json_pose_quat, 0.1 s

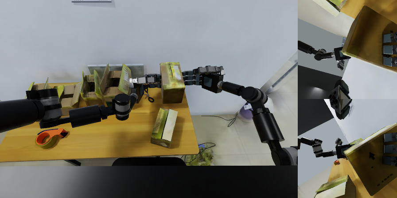R 625 -239 279, -26 94 22, -28 -29 91, 114, tips -110 -42 144, -161 -172 121, -135 -192 118, -108 -211 115. L 600 -56 254, -17 -96 23, 48 -28 -83, 114, tips -110 43 144, -159 170 121, -132 190 117, -107 211 114. Base. Head 0 54. Camera 42 2 860, 58 0 -81, 0 -100 0
{"right": {"position": [0.625, -0.239, 0.279], "rotation": [0.033, -0.193, 0.595, 0.780], "gripper": 0.114, "thumb": [-0.110, -0.042, 0.144], "index": [-0.161, -0.172, 0.121], "middle": [-0.135, -0.192, 0.118], "ring": [-0.108, -0.211, 0.115]}, "left": {"position": [0.600, -0.056, 0.254], "rotation": [0.148, 0.219, 0.581, -0.770], "gripper": 0.114, "thumb": [-0.110, 0.043, 0.144], "index": [-0.159, 0.170, 0.121], "middle": [-0.132, 0.190, 0.117], "ring": [-0.107, 0.211, 0.114]}, "base": [0.000, 0.000, 0.000], "head": [0.000, 0.948]}

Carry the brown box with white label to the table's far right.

{"right": {"position": [0.628, -0.241, 0.272], "rotation": [0.036, -0.193, 0.594, 0.780], "index": [-0.162, -0.172, 0.121], "middle": [-0.135, -0.192, 0.117], "ring": [-0.109, -0.212, 0.115]}, "left": {"position": [0.603, -0.058, 0.247], "rotation": [0.149, 0.221, 0.580, -0.770], "thumb": [-0.109, 0.043, 0.144], "index": [-0.158, 0.170, 0.120], "middle": [-0.132, 0.189, 0.117], "ring": [-0.107, 0.210, 0.114]}, "base": [0.000, 0.000, -0.001], "head": [0.000, 0.946]}
